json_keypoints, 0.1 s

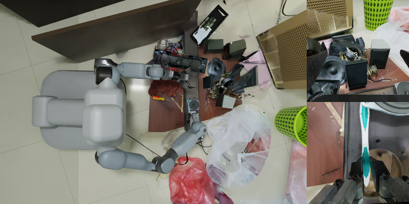R 546 -51 108, -3 17 -98, 99 15 0, 12. L 544 221 373, 95 -14 -27, -14 -99 0, 101. Camera 203 107 2017, 3 -2 -100, 100 1 3
{"right": {"points": [549.1, -71.9, 226.5, 529.8, -53.7, 108.4, 561.6, -49.0, 108.3]}, "left": {"points": [429.7, 237.2, 405.4, 535.4, 160.7, 373.0, 552.8, 280.8, 373.5]}}

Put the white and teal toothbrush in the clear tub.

{"right": {"points": [546.6, -79.4, 231.5, 533.3, -60.2, 113.4, 553.1, -57.2, 113.4]}, "left": {"points": [430.2, 234.7, 403.2, 535.9, 158.2, 370.8, 553.3, 278.3, 371.3]}}
